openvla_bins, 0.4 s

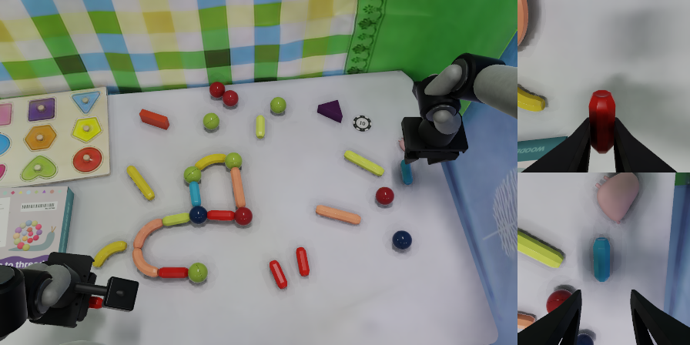R 300 -26 865, 0 46 89, 100 1 -1, 40. L -283 207 744, 1 45 89, -11 89 -45, 17. Camera 830, 0 -46 -89

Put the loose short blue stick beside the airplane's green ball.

125 131 142 127 129 130 115 143 127 128 127 128 127 32
